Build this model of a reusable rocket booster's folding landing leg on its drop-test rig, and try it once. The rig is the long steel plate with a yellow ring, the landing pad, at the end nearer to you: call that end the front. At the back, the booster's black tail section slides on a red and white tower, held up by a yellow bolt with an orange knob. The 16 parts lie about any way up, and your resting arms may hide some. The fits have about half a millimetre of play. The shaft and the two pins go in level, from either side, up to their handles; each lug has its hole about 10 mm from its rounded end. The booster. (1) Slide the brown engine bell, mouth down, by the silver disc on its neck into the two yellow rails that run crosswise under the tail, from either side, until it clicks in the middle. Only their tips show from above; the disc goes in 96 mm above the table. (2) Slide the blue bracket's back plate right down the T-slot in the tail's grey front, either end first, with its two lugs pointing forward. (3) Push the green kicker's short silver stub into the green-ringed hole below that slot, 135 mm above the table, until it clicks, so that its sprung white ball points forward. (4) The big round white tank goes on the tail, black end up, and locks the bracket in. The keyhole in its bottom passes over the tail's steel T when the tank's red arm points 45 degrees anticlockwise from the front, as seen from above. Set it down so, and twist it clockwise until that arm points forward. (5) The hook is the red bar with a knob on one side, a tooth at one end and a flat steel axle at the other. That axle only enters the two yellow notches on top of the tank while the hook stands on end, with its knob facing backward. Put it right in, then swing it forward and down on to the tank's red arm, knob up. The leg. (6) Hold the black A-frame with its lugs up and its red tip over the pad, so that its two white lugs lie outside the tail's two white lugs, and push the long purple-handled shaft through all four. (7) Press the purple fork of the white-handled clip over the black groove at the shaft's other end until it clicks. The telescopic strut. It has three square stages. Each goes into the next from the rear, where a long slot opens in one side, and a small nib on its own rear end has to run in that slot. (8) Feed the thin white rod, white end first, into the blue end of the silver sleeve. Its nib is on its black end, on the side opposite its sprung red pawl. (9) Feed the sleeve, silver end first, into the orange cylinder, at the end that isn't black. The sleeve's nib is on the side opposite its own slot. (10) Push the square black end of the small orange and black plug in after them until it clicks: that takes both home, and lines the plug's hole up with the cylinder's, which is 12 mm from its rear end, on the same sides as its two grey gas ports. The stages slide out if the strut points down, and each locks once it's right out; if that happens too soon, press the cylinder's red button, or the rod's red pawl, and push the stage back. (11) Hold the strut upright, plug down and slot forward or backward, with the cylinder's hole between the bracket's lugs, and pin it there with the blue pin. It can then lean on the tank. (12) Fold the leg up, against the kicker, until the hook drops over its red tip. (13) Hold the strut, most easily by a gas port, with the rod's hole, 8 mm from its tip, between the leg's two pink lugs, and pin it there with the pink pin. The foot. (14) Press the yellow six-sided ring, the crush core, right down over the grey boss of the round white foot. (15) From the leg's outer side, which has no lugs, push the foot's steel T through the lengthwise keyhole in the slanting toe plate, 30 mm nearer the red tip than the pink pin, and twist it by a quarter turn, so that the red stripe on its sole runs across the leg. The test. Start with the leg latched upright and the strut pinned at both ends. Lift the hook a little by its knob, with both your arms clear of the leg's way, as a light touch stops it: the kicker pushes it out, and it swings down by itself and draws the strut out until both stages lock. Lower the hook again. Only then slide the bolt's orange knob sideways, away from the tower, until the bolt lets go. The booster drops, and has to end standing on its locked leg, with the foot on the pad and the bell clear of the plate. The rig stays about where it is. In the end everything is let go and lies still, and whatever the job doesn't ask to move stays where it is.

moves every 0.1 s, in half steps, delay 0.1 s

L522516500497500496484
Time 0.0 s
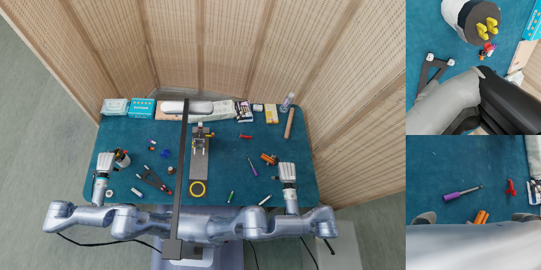C562 R593781351462580546504451587096e607711272 L389780360537581546499451587095e369712283

L545530500493500493483
L561540499488502490477
L561540499488502488484
L557538500488502488495
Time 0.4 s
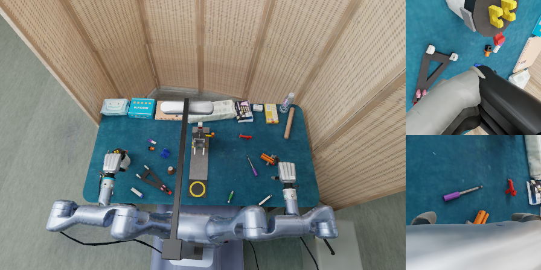C562 R593781351462580546504451587096e607711272 L397786360540582541497456590068e370716284

L557538500486502488500
L561540499485502486500
L563538499485502484500
L561536501483500485500
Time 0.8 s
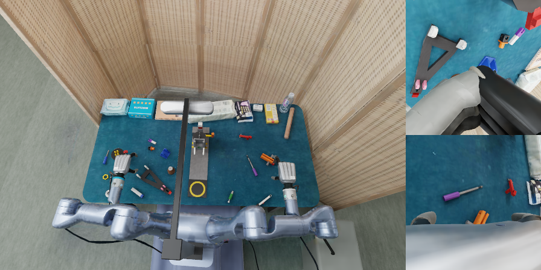C562 R593781351462580546504451587096e607711272 L408795360548582532494466594064e371721287

L563536503483502485500
L563534501485504484500
L559538502485502484500
L561538501483500485500
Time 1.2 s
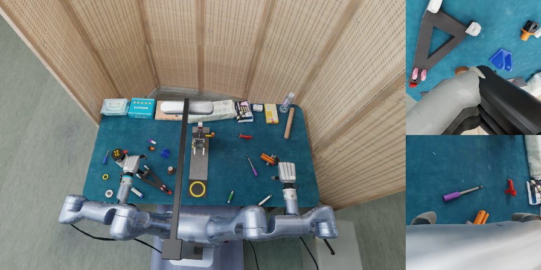C562 R593781351462580546504451587096e607711272 L420803360557579522491479597064e373726291

L561536501483502487500
L561534501487502486500
L557534502488502488500
L547532502490502492500
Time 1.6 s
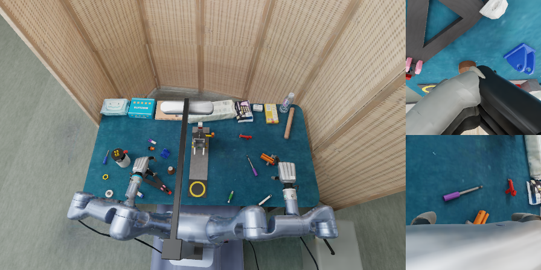C562 R593781351462580546504451587096e607711272 L432811359564575513490491599064e377731296

L535520504495502493500
L529518503495500495500
L525516504495500497500
L525514502
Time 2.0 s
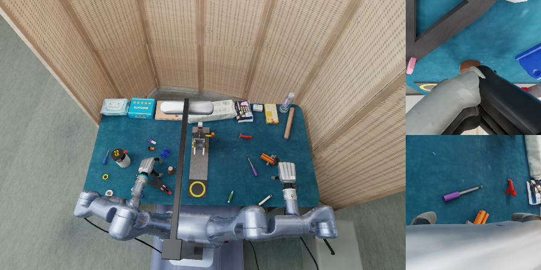C562 R593781351462580546504451587096e607711272 L439816360568573509490497599064e380736298

L517510503498500498500
L513508502
L513506504
L513508502498502498500
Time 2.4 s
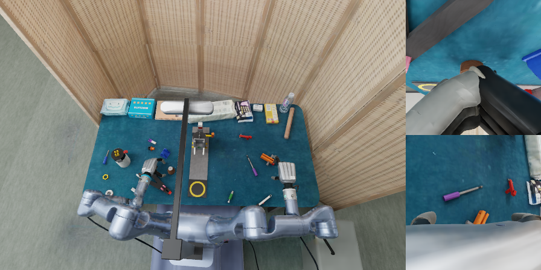C562 R593781351462580546504451587096e607711272 L442818360569572508490499599064e382738299

L513506502
L511506502500500498500
L509504503
L503500504
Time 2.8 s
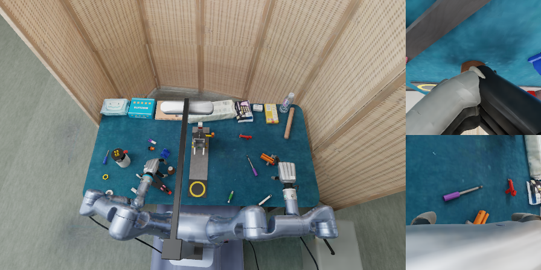C562 R593781351462580546504451587096e607711272 L444820359570571507490500600064e383739300

hold
hold
L511508502
L519516503
L519518503
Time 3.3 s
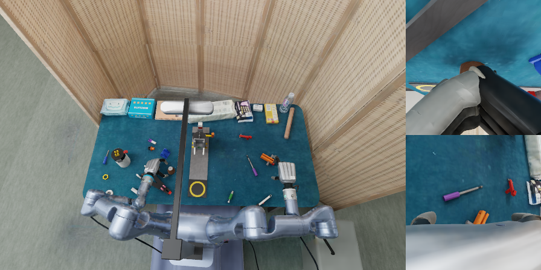C562 R593781351462580546504451587096e607711272 L446822360570571507490500600064e385741300

L513514504500500502500
L511512504
L511510504
L505506503
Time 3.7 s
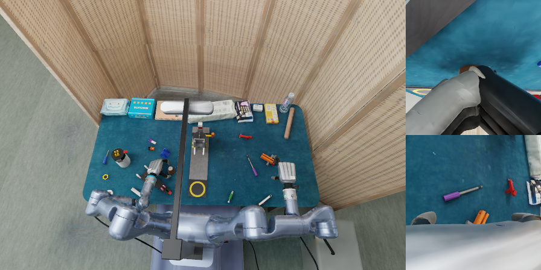C562 R593781351462580546504451587096e607711272 L449824360570572507490500600064e387744300

L505506503
L509508503
L511508502
L504504501500500502460
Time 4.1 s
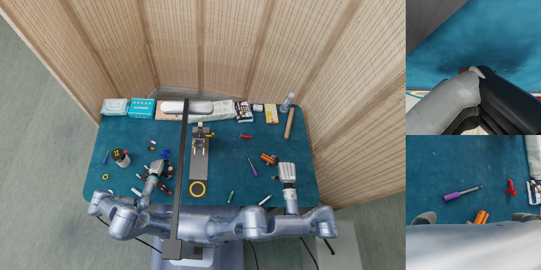C562 R593781351462580546504451587096e607711272 L451826360570572507490500600064e389746301

L500502502500500502460
L500500502500500500461
L500500502500500500461
L500500502500500500461
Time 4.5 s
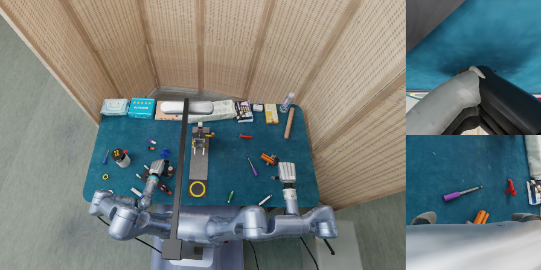C562 R593781351462580546504451587096e607711272 L450826360569572507490500600045e389746301

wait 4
L500474500
L500450500
L521452525500504498490
L542470545498508500490
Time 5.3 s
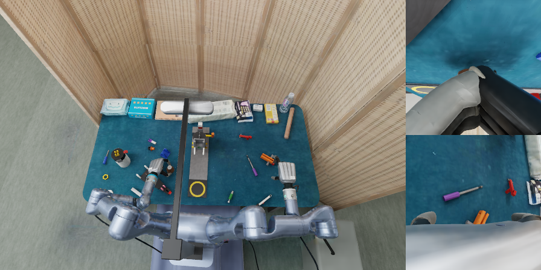C562 R593781351462580546504451587096e607711272 L450821361568573506491501600045e388743302

L538478544500510500490
L535488547502508500490
L530502558
L532500557500504500490
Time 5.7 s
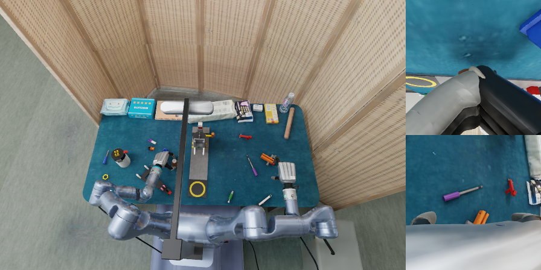C562 R593781351462580546504451587096e607711272 L459818372568573502496502600045e392740312

L529500560500506500490
L528502564
L527500560502504500490
L526494558502506498490
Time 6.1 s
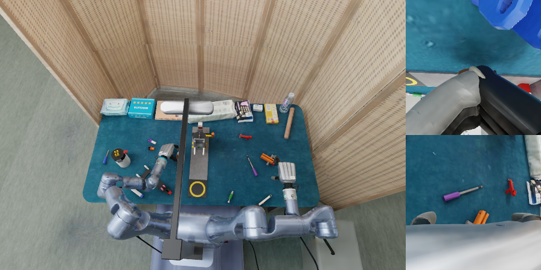C562 R593781351462580546504451587096e607711272 L464818383569573499499502600045e397739318

L522492555502506498490
L519488549
L514492536502504500490
L520492519
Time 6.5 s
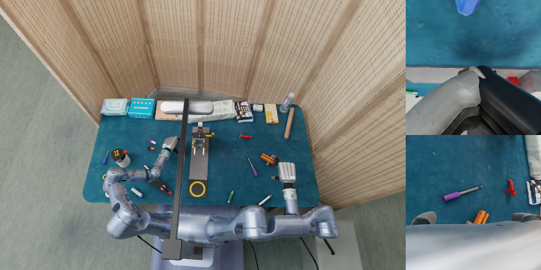C562 R593781351462580546504451587096e607711272 L469816394570572498503501600045e403738323

L521496504
L524496500
L518494501502502498490
L516494499
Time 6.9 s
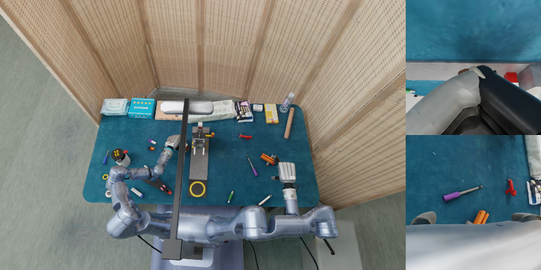C562 R593781351462580546504451587096e607711272 L473816394570572497504500600045e405738325

L512498500
L514498500
L514496502
L509496503
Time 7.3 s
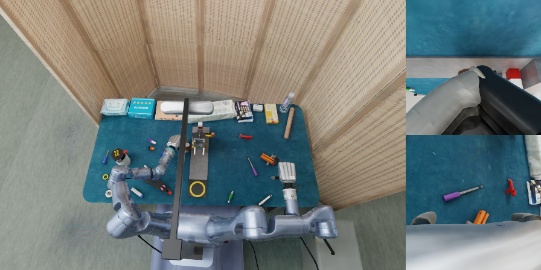C562 R593781351462580546504451587096e607711272 L476815394570571497504500600045e407738325

L504498501
hold
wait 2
L508498499500500502490
L515496495499500506490
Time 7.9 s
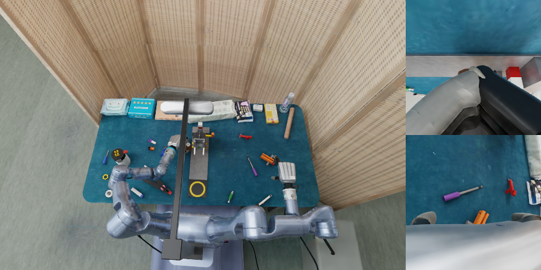C562 R593781351462580546504451587096e607711272 L477815394570571497504500600045e408738326

L515496495
L516496497
L512500498
L510500498
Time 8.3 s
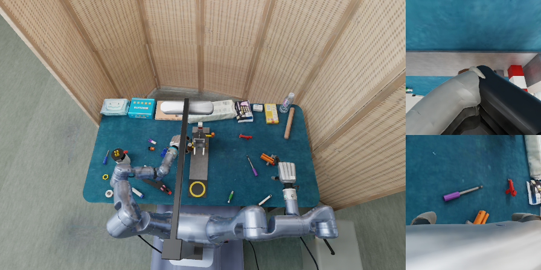C562 R593781351462580546504451587096e607711272 L479814394568573497504501600045e410737327

L504502501
L502504502
L504502501
L506502499
